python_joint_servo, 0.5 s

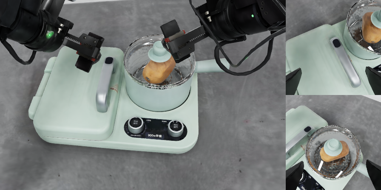R joints 30 83 86 -45 -2 0, 362 -93 265, 60 36 -72, 51 -86 0, 86. L joints -26 94 92 -50 7 8, 386 105 223, 49 -35 -80, -58 -82 0, 85. Camera -42 19 620, 61 -5 -79, -9 -100 0
right.servo_j([0.528, 1.454, 1.507, -0.792, -0.034, 0.003])
right.gripper.move(0.086)
left.servo_j([-0.450, 1.639, 1.606, -0.879, 0.116, 0.146])
left.gripper.move(0.085)

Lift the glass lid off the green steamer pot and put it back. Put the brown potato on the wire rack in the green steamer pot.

finish()
